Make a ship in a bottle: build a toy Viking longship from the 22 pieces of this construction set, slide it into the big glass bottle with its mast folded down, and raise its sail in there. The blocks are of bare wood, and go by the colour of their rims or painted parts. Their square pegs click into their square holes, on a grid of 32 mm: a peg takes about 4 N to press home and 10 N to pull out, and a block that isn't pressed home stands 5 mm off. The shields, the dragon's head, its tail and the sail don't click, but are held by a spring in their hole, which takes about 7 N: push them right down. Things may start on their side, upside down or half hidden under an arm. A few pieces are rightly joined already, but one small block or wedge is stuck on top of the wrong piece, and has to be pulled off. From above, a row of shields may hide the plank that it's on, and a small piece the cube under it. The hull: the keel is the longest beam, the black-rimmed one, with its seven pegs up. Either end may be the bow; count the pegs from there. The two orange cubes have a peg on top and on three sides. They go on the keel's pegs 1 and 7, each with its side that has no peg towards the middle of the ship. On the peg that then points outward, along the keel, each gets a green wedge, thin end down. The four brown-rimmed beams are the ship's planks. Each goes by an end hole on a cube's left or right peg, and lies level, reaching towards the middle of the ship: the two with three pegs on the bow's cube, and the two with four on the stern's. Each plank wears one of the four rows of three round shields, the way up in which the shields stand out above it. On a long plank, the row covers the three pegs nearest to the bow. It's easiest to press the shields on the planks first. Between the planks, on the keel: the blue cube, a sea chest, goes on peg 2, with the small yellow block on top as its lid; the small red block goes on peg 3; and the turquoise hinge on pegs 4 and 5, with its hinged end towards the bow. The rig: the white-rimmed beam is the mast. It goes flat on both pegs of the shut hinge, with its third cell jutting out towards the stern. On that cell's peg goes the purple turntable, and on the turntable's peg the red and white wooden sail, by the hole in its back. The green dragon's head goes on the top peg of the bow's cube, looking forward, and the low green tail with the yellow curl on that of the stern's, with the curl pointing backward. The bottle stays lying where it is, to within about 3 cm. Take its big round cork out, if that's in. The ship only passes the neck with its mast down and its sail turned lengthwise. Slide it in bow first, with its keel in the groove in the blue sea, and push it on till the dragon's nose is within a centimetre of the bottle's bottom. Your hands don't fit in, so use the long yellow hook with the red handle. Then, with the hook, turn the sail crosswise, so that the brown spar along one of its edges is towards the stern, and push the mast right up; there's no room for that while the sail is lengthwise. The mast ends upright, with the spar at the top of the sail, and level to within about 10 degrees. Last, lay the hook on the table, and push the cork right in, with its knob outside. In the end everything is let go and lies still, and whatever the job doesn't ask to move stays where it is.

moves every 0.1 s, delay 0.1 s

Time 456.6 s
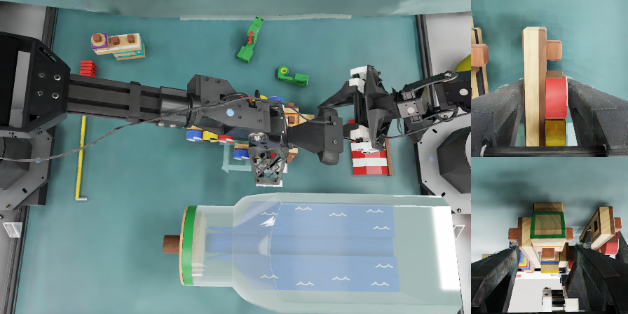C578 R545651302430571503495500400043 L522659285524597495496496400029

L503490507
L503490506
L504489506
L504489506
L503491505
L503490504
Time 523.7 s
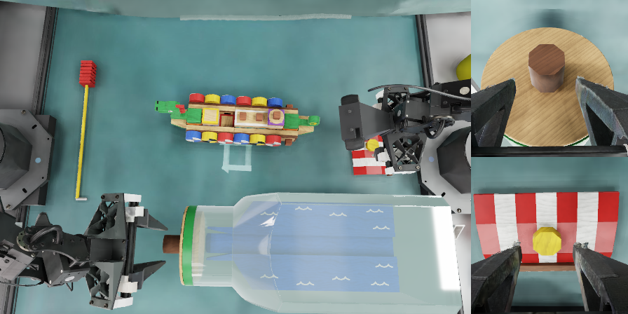C578 R571657290499600499499500600040 L469636243551586502499498600046

R500507500
R501502500
hold
hold
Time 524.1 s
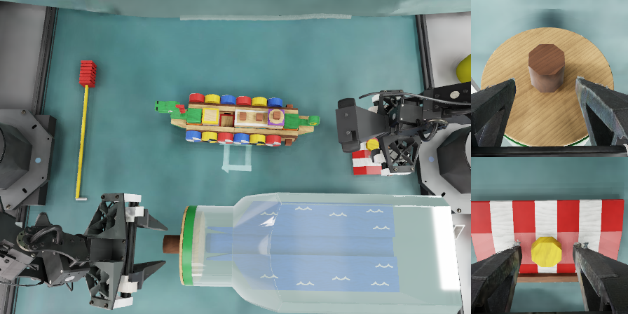C578 R571659290499600500498500600040 L469636243551586502499498600046

hold
hold
hold
R500500500500501500460
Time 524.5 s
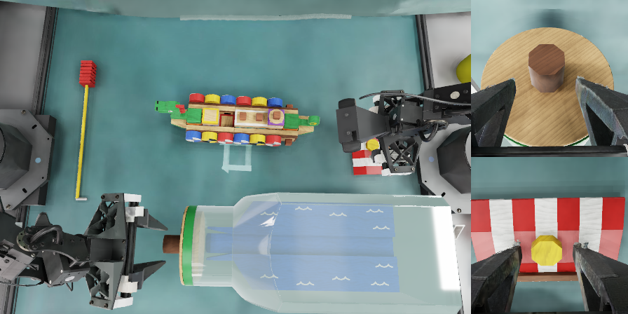C578 R571659290499600500499500600040 L469636243551586502499498600046

R499500500500500501460
R500500500500500501474
R499500500500500501478
R500500500500500500478
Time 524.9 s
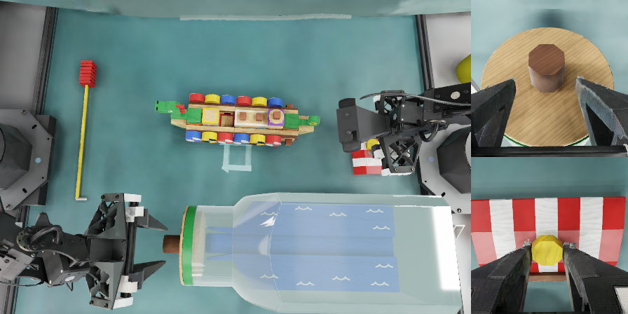C578 R571659290499600500499500600023 L469636243551586502499498600046

R500500500500500500478
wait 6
R499489500
R498479500
R487466502500509501490
R475457506500517502490
R459455509500530502490
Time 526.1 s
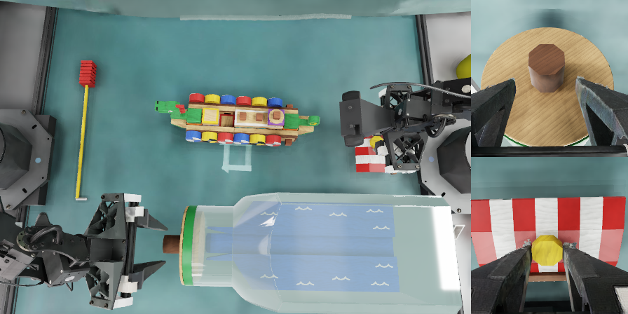C578 R570653291500600500506500600023 L469636243551586502499498600046

R448455511501539502490
R442460513501545501490
R440464514500546501490
R440466514501546502490
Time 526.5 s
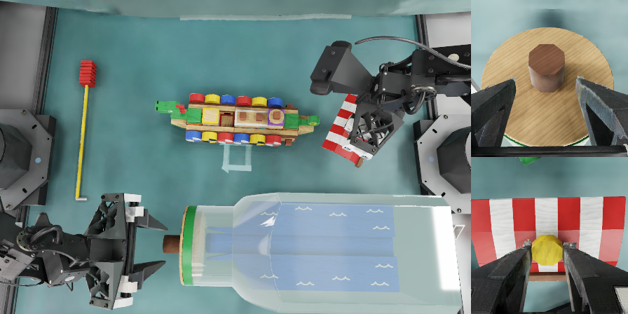C578 R553639295499600501555500584023 L469636243551586502499498600046

R442467514501547503490
R444469514501547503490
R445470514501546503490
R452475513501541502490
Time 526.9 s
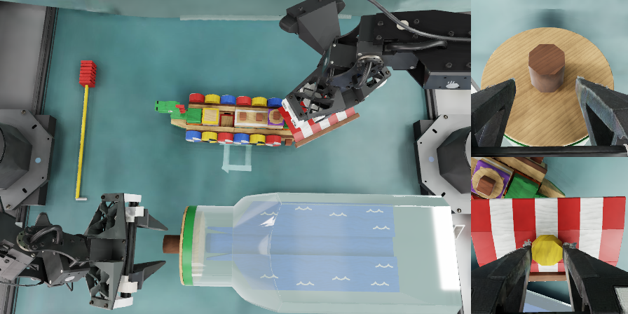C578 R534629300499600502593500536023 L469636243551586502499498600046

R458478512501536502490
R472494510501524502490
R482508507501514502490
R489513503501506502490
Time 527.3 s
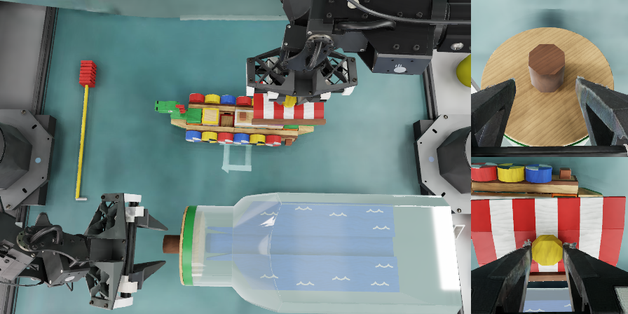C578 R522627304500600503600500497023 L469636243551586502499498600046

R493512498
R496510496500500501490
R498511494499499500490
R498506495
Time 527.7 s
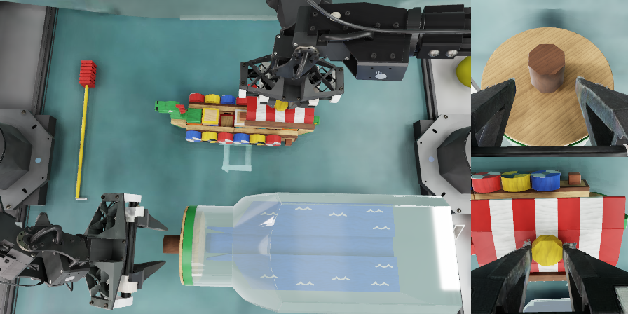C578 R520633304500600502600500493023 L469636243551586502499498600046

R498500496
R499497498
R499496497
R499496497
R498495498
R498495498
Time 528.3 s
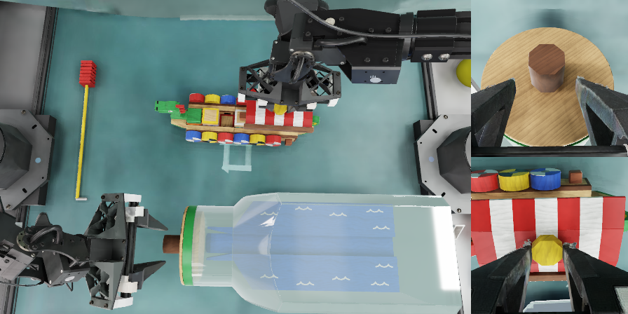C578 R520634303500600502600500493023 L469636243551586502499498600046

R499496499
R499496500
R499496501
R498496501
R499496501
R499497501
R499497501
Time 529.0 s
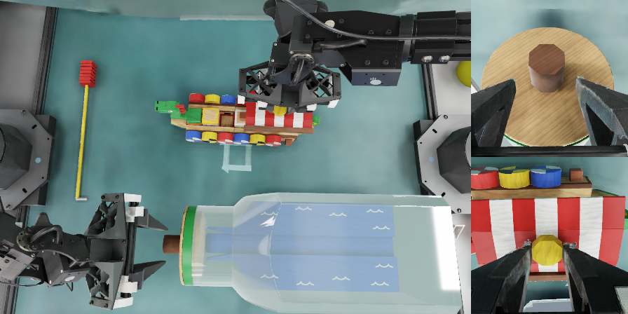C578 R520634303500600502600500494024 L469636243551586502499498600046

R499498501
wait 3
R501503500
R501507500500501499490
R501509500
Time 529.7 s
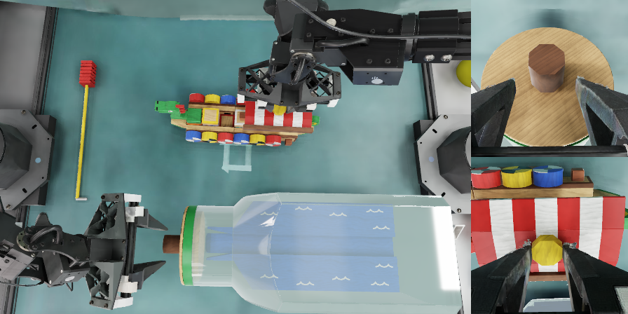C578 R520633303499600502600501494024 L469636243551586502499498600047

R502510500
R503510500
R504510500
R504509500
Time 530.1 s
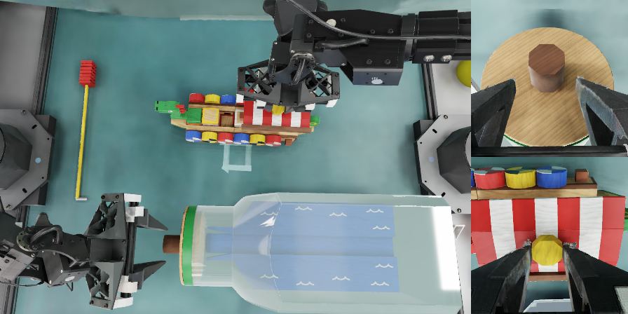C578 R519634303498600503600502494024 L469636243551586502499498600047

R504509500
R503509500
R504509500
R503508499
R502506500
R501504500
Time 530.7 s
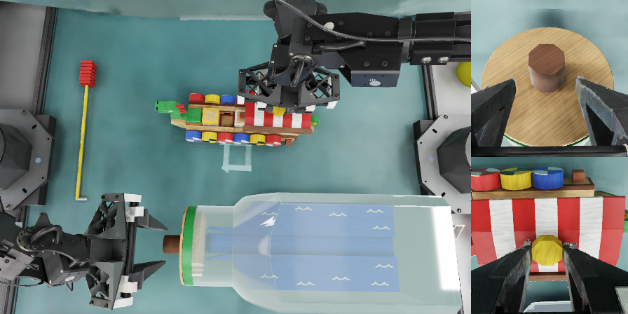C578 R520635303500600502600500493024 L469636243551586502499498600047

hold
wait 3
R501501500
R501501501
hold
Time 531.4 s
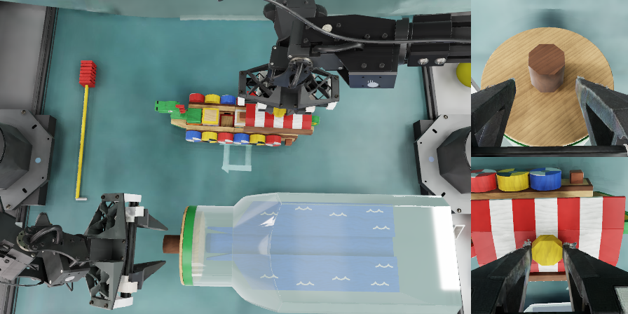C578 R520636303500600502600500493024 L469636243551586502499498600047

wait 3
R500501500
R500503500
R501505500
R500506500
R500507500
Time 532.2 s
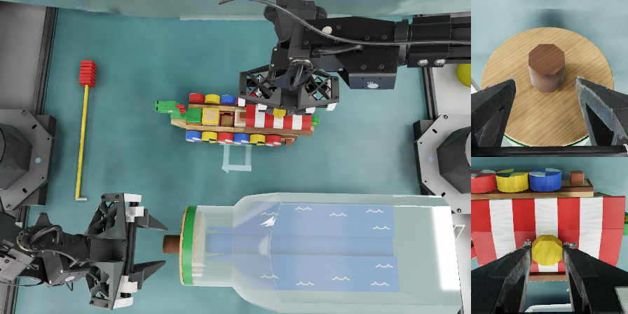C578 R520637303500600502600500493024 L469636243551586502499498600047

R501509500
R502509501499499499490
R503510501
R504511500499500497490
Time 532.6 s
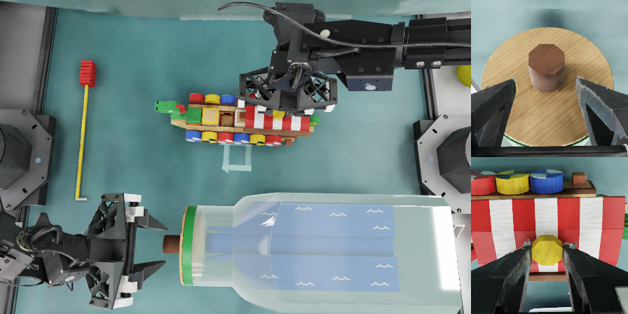C578 R520639303499600502600501493024 L469636243551586502499498600047

R505511500499500497490
R505512500499500497490
R506514500499500496490
R507516500499500495490
R500500500500500500490
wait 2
R501502500
R501502500500500499514 L508500499499500500500
R501502500500500499512 L516498496498500499500
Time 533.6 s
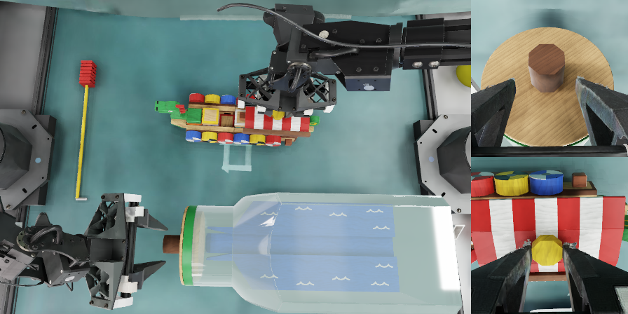C578 R520639303499600502600501493024 L470636243551586502499498600047

R501502499500500499509 L515510500499500500500
L509522504501500502500
R500489500 L507524503
R500475500 L508521502
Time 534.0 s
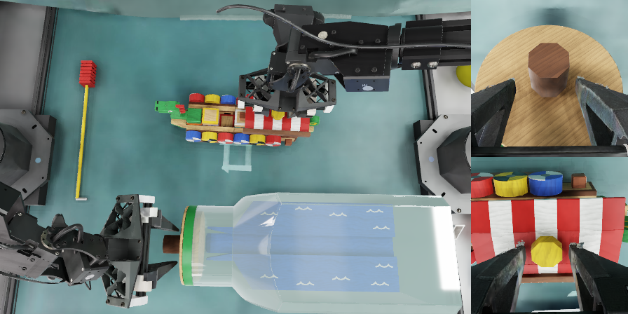C578 R520640303500600502600500493034 L474639243550587501499499600047

R515471505492498496507 L505514502
R529469509485496494507 L502507502
R544481510474495494515 L501503502
R552491508467495494512 L500501502
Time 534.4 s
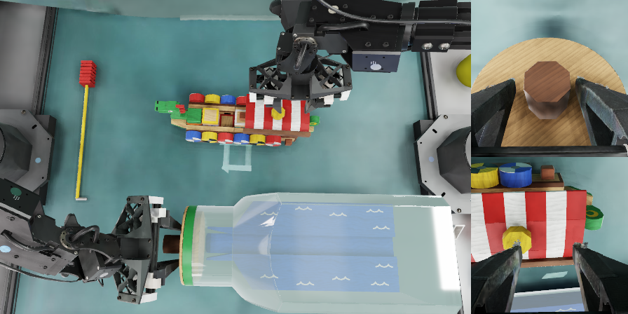C578 R528634304509599489600490498042 L475644243549587502499498600047

R552494500462495500515
R548491494460497505510 L500502502
R538482492460499514506
R532477491460501519500
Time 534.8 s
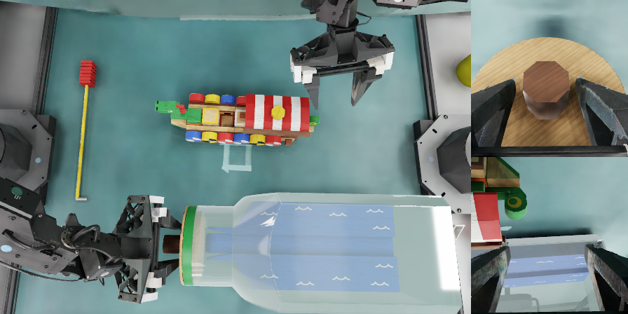C578 R546634305512584447599492509060 L476644243550587502499498600047

R522473493466503523500 L499501500500500500460
R515472495471505525500 L499501500500500500460
R509474496478505523500 L499500500500500500468
R506477498483506520500 L499501500500500500472
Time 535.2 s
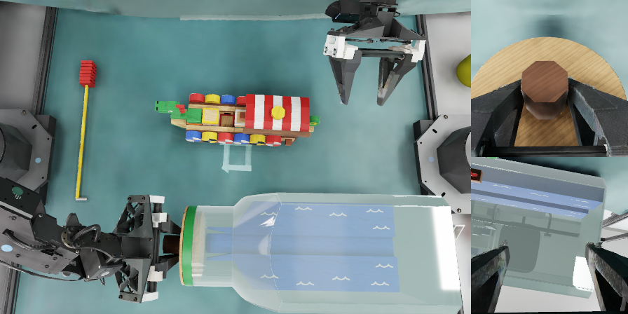C578 R554627303491557418598521504060 L476644243550587502499499600030

R502484498490504513500 L499501500500500500472
R500490499496502507500 L499500500500500500472
R499494498498500504500
R498494498499500504500
